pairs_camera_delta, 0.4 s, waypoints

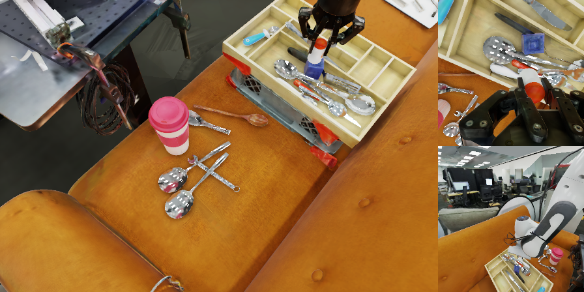R 231 -227 650, 1 45 89, 96 23 -13, 29. Camera 730, -1 -46 -89

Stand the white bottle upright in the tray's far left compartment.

position x=+120 y=-96 z=+78 rotation rx=+0.7 ry=+0.1 rz=+5.7 grip=-29
